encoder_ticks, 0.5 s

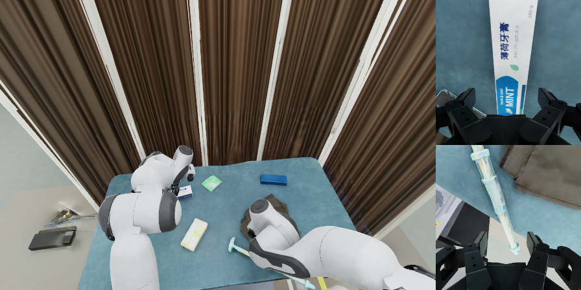R joints 28 -23 -11 -167 -22 126 -55, 255 -213 132, -19 -31 -93, 71 -70 9, 55. L joints 0 31 -2 -107 30 133 5, 634 287 93, 0 36 -93, -96 -26 -10, 85. Camera -77 33 1138, 71 -1 -71, -3 -100 -1
2368,1785,1923,143,1792,3481,1421,55,2050,2399,2025,834,2394,3558,2105,85

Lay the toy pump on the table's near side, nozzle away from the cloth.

2396,1880,1913,143,1761,3541,1297,55,2046,2407,2028,839,2398,3561,2099,85
